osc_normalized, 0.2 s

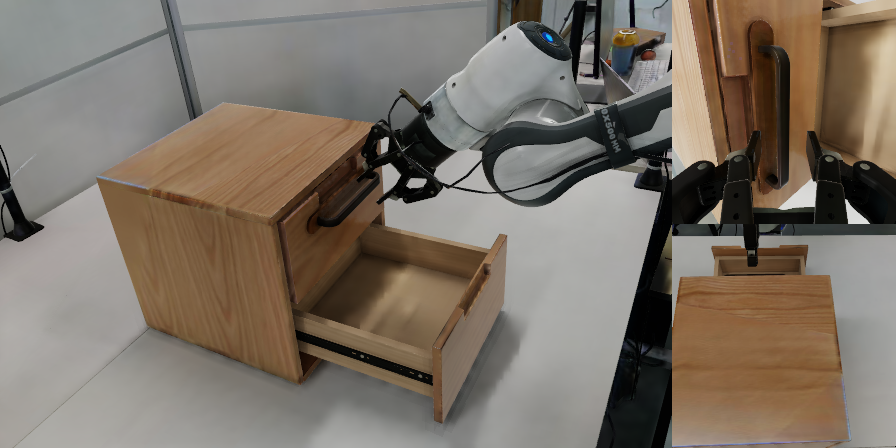R 586 38 300, 70 6 -71, -71 -5 -71, 42. Camera 128 733 765, 52 -67 -53, -82 -56 -9

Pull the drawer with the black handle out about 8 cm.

[0.090, 0.006, -0.086, 0.000, 0.000, 0.000, 0.06]
